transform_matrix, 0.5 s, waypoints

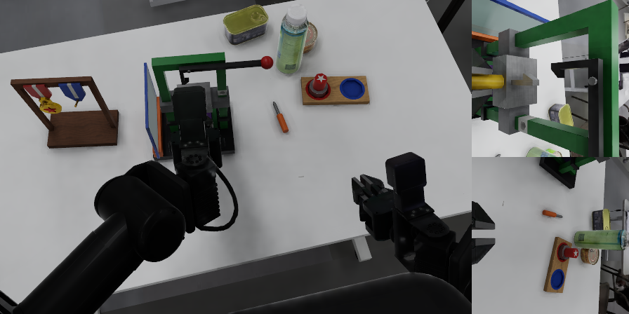R 376 -235 116, 76 14 -64, 18 -98 0, 10. L 533 41 145, 81 -5 -59, -6 -100 0, 16. Camera 136 32 900, 39 -6 -92, -16 -99 0
right matrix: 0.630 0.180 0.755 0.376 0.115 -0.984 0.138 -0.235 0.768 0.000 -0.641 0.116; gripper: 0.010
left matrix: 0.584 -0.061 0.810 0.533 -0.037 -0.998 -0.048 0.041 0.811 -0.001 -0.585 0.145; gripper: 0.016

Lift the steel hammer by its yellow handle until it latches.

right matrix: 0.630 0.181 0.755 0.376 0.115 -0.984 0.139 -0.235 0.768 -0.001 -0.641 0.116
left matrix: 0.578 -0.063 0.814 0.534 -0.039 -0.998 -0.049 0.041 0.815 -0.003 -0.579 0.205; gripper: 0.000
